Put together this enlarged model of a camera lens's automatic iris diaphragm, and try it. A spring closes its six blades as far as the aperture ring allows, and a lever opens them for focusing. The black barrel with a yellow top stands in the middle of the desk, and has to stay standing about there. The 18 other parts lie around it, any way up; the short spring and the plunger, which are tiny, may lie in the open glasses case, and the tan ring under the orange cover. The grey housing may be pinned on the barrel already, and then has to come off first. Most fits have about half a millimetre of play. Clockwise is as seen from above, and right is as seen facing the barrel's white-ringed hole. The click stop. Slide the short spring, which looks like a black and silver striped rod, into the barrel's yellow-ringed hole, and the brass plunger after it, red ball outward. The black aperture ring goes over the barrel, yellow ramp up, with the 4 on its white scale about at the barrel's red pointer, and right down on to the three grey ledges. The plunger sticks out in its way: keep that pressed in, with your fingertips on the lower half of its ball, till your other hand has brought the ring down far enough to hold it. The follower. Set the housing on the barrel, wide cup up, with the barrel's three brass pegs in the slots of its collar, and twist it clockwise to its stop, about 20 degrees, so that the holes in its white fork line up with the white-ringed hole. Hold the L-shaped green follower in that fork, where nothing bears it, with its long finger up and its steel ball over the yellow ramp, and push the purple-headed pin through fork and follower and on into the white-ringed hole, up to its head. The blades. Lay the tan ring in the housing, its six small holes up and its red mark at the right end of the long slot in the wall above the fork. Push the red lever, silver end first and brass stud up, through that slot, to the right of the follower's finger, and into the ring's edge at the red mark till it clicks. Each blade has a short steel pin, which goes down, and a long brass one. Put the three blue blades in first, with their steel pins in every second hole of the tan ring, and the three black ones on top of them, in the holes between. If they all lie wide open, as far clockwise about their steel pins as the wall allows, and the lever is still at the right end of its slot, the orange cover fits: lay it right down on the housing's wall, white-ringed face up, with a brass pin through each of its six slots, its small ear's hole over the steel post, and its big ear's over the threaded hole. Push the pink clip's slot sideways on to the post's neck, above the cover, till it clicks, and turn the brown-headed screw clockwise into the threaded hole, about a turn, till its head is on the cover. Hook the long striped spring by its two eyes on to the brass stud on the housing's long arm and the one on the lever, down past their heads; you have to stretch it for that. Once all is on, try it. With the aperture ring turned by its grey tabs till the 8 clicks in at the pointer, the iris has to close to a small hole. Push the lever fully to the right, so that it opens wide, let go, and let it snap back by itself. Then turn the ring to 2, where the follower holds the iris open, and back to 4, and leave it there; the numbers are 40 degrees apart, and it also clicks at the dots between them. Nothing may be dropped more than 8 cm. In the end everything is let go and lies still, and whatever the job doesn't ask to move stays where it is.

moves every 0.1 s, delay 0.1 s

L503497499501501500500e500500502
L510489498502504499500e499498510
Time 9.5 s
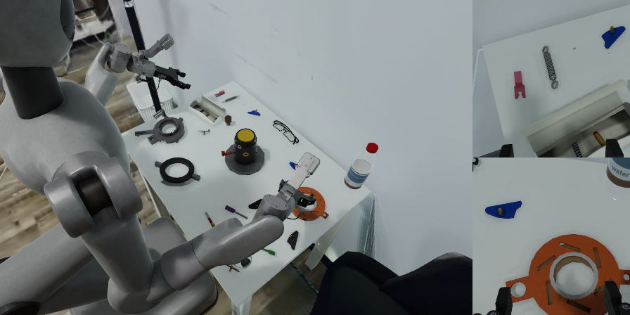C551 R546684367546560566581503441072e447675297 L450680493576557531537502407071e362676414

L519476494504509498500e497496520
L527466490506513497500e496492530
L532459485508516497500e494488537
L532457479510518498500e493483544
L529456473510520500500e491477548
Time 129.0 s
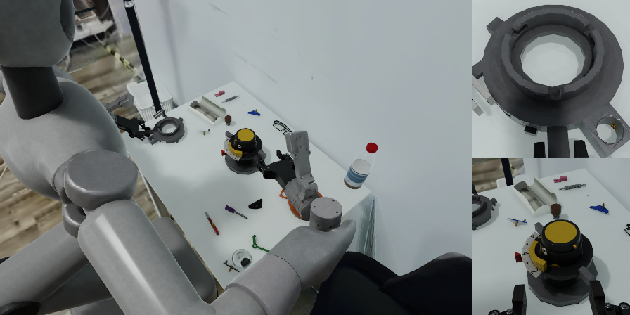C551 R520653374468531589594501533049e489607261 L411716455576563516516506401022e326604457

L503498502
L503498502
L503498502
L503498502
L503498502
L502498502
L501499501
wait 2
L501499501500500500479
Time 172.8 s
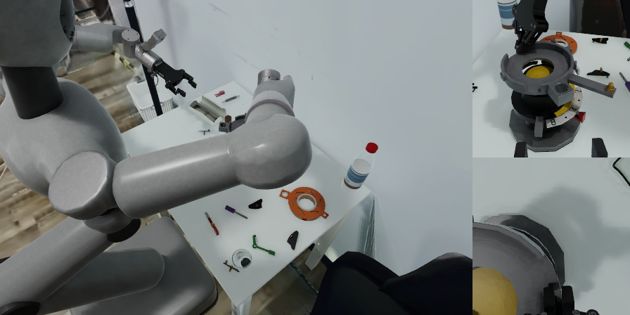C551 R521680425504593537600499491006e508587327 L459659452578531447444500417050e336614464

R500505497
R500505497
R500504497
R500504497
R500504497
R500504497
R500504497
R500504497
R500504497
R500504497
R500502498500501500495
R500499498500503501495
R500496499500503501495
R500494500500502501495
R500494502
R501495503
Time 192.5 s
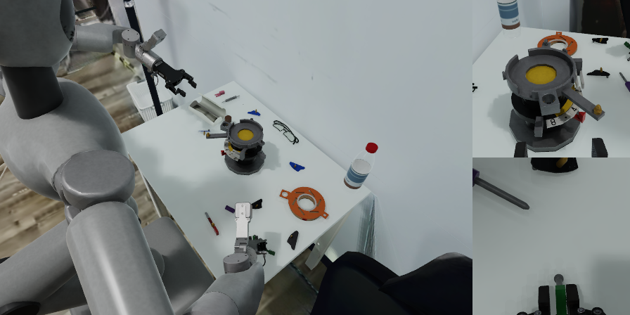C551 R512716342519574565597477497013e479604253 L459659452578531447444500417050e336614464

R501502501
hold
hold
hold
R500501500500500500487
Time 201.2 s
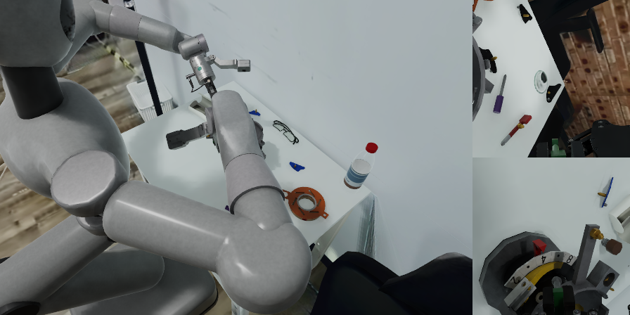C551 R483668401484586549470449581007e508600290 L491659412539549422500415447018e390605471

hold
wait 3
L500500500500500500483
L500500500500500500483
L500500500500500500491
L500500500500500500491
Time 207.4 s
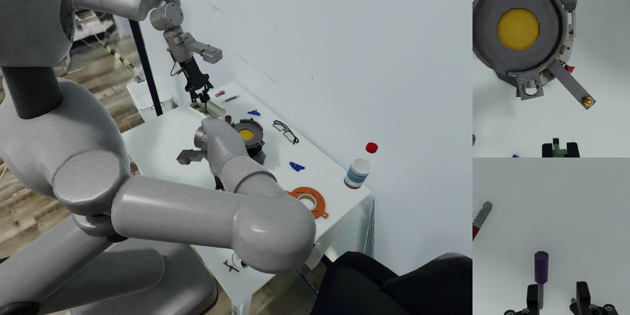C551 R490702373508600501541495591029e511605303 L474657435537589474442500418010e375583470

R501508496497503500500
R501508496498503500500
R500508495498503500500
R501508495498503500500e501499506
R501506497e501497506
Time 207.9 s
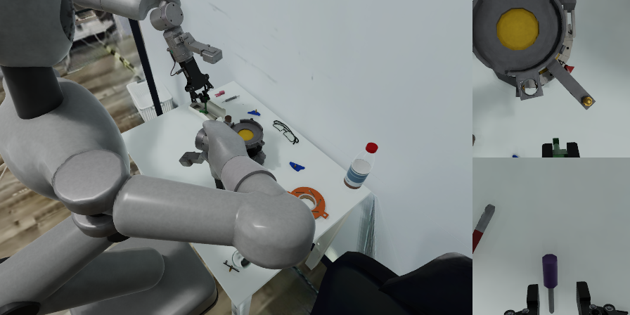C551 R490706371508600497547499589029e511606305 L474657435537589474442500419010e375582470

R503502500
R502501500
R502501500
R502501500
R502501500
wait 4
R501509499501500502495
R501516498502500504495
R501518495501501504500
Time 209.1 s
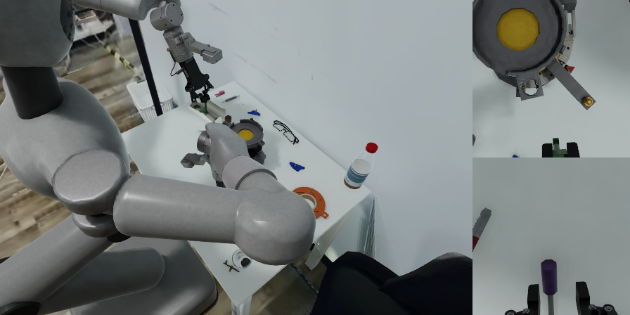C551 R491709371507600498547498588027e511606306 L474657435537589474442500418010e375582470

R501515495500501503500
R500512496
R500510497500501501500
R499508498
R499508498
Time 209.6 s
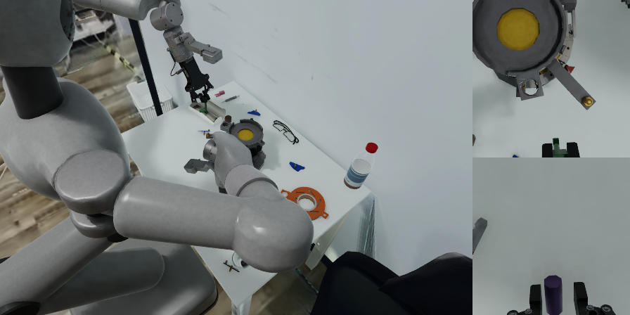C551 R491715370503600499547499588025e511610304 L474657435537589474442500418010e375582470

R499508498500500501500
R499505498
R500504499500500501494
R500505499500500500494
R500504498
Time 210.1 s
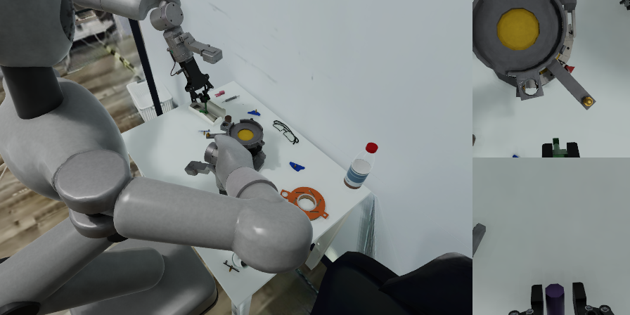C551 R491717370502600500547499588022e511611304 L474657435537589474442500418010e375582470

R499502498
hold
hold
R498501499
R498501499
R498501500
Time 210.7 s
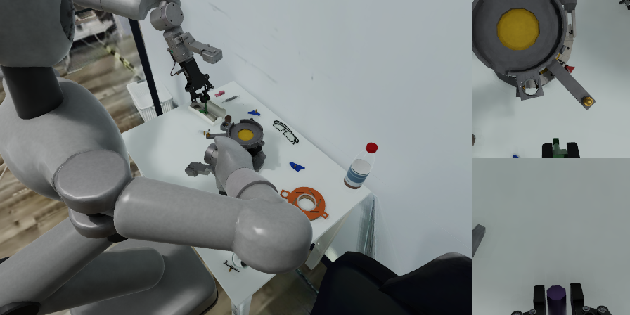C551 R491718370503600499548499588020e511611304 L474657435537589474442500418010e375582470

hold
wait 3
R499500500500500500481
R499499500500500500481
R499499500500500501487
R500500500500500501487
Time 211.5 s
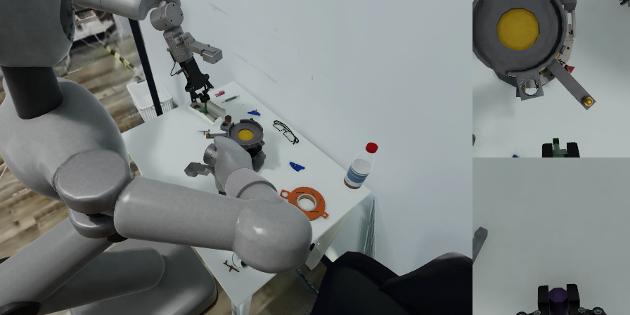C551 R491718370503600499547499588014e511612304 L474657435537589474442500418010e375582470

R501500500500500500487
hold
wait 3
R501493499 L496499486
R501486499 L491498472
R501483501 L489496465
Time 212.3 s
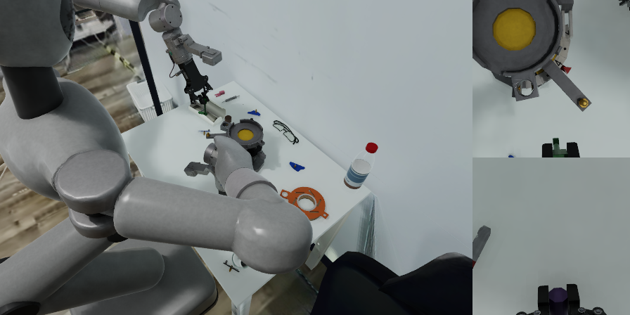C551 R491717369502600499547500588014e511611304 L473657432537590474443500418010e375582470

R500482503503498500490 L494498465
R499482504506495501490 L498502464
R498483503506495501490 L499504464501502499491
R499488503508494501490 L506509467
R498492505510492501490 L514513469e532495493
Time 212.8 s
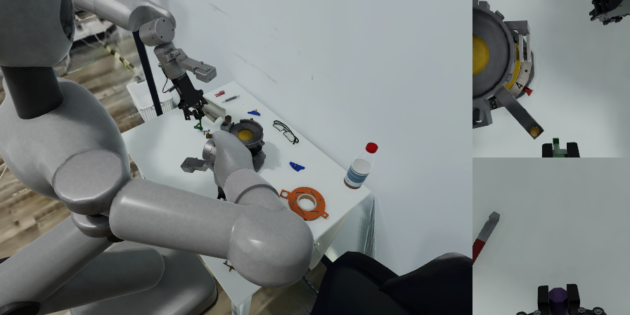C551 R490709371501600507541494591014e510607298 L471658415537589475443501418010e380582469

R498495502509493501490 L516514472e533496492
R496495502508492501490 L519517482
R496495503508492501490 L524520486
R497495503509492502490 L525521488499500501491
R497495502509492502490 L526522493
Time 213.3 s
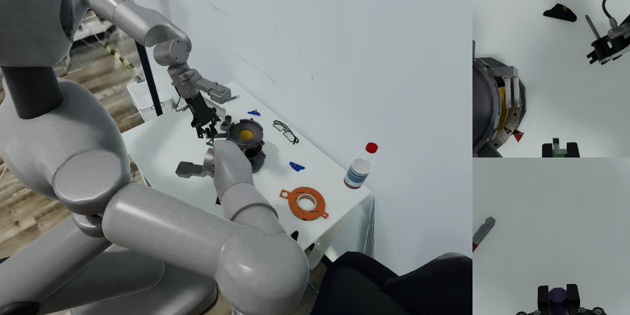C551 R488706373496597523526479594014e507606288 L482666404538589475442501419010e397583465

R498495502509493501490 L528522497
R497495503509493501490 L527521498499500502491
R496495503510491502490 L514513498
R495494504512488502490 L503505500
R497494503513488502490
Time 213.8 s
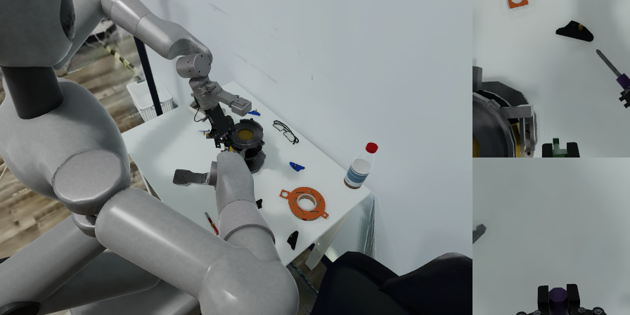C551 R485704375488591539510462592014e503606279 L494674403536589474442500419010e408587461

R497495502512489503490
R497496502512489502490
R496495503513489502490
R495495502512489503490
R496496502512489502490
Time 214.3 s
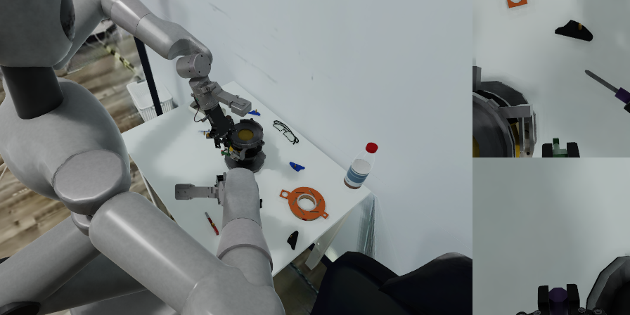C551 R483700378474579556492440580014e499606273 L493674403536589474442500419010e408587461

R496496503512488502490
R495496503512488503490
R495496504512488502490
R495496504512488502490
R495495504513488503490
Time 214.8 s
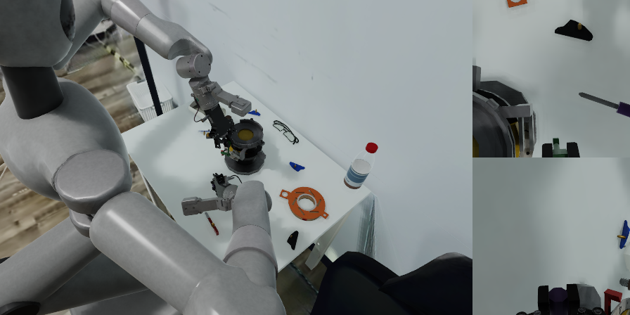C551 R480697380457563565478423560014e500608274 L493674403536589474442500419010e408587461

R495495504513488502490
R495496504511489502490
R495496505509490502490
R496497504508492501490
R496496504508492502490
